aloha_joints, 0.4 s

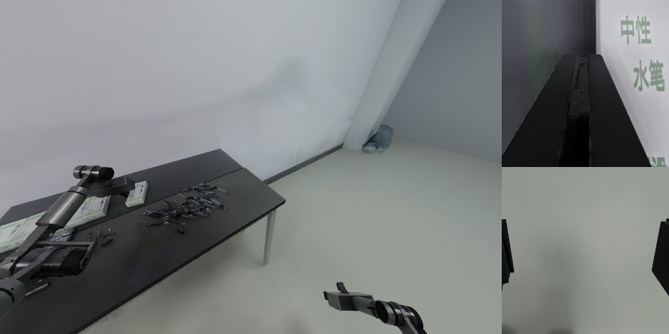R joints 118 -91 -59 -79 11 52 -9, 531 -389 -291, 34 3 -94, 0 -100 -3, 72. L joints 1 51 -95 -45 -10 75 -21, 882 687 33, 47 23 -85, 42 -91 -1, 0. Base. Camera 331 1 588, 82 0 -57, 0 -100 -1
[0.010, 0.898, -1.650, -0.786, -0.166, 1.312, -0.367, 0.00, 2.064, -1.584, -1.036, -1.375, 0.195, 0.905, -0.152, 1.00, 0.000, 0.000, 0.000]

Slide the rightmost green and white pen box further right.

[-0.094, 0.983, -1.569, -0.699, -0.102, 1.297, -0.446, 0.00, 2.064, -1.584, -1.036, -1.375, 0.195, 0.905, -0.152, 1.00, 0.000, 0.000, -0.001]
